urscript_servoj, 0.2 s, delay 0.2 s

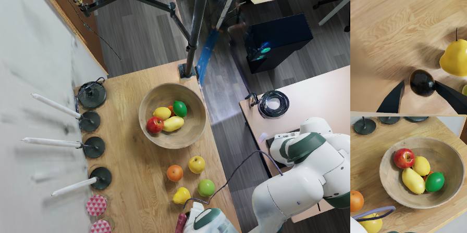R joints -5 21 19 -109 -11 128 98, 607 139 31, 0 0 -100, -55 -83 0, 76. Camera 580 -165 1107, -6 -17 -98, -95 32 0
servoj([-0.0799, 0.3721, 0.3264, -1.9064, -0.1937, 2.2374, 1.7074])
rq_move(27)

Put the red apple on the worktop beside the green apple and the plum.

servoj([-0.0816, 0.3589, 0.3274, -1.9092, -0.1869, 2.2280, 1.7036])
rq_move(23)
